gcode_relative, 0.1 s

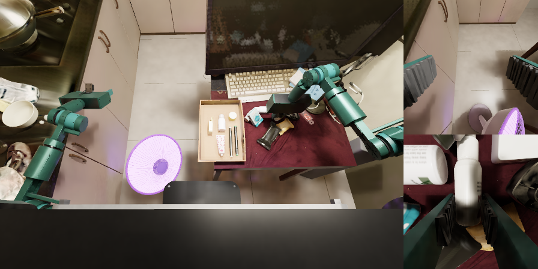R 481 -358 29, 5 0 -100, -1 -100 0, 28. L 559 452 113, 76 -1 -65, -1 -100 1, 80. Base. Camera 59 -2 842, 37 0 -93, 0 -100 0

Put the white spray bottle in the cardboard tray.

T1 G91 G1 X-1.3 Y0.5 Z6.1 A0.0 B2.6 C0.0 S22.5
